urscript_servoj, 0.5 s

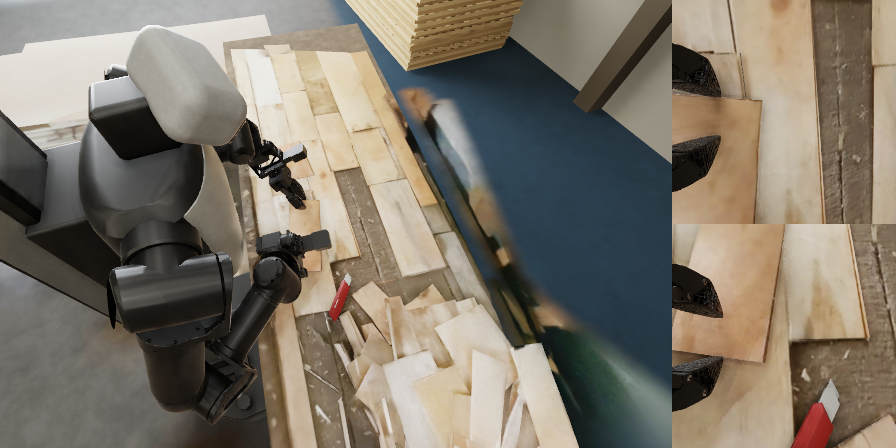R joints 15 -14 35 -124 -80 41 -77, 221 2 22, 26 16 -95, -17 -96 -21, 41. L joints 24 16 5 -136 2 79 -27, 300 230 20, 42 -28 -86, -31 -94 16, 40. Camera 145 -460 970, 20 50 -84, 93 -37 0
servoj([0.2559, -0.2452, 0.6095, -2.1608, -1.3896, 0.7080, -1.3467]) # right
rq_move(141) # right
servoj([0.4200, 0.2712, 0.0865, -2.3765, 0.0349, 1.3702, -0.4639]) # left
rq_move(144) # left

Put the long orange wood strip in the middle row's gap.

servoj([0.2367, -0.2584, 0.6257, -2.2130, -1.4466, 0.6959, -1.4068]) # right
rq_move(147) # right
servoj([0.4070, 0.2788, 0.0965, -2.4437, 0.0478, 1.4393, -0.4823]) # left
rq_move(146) # left
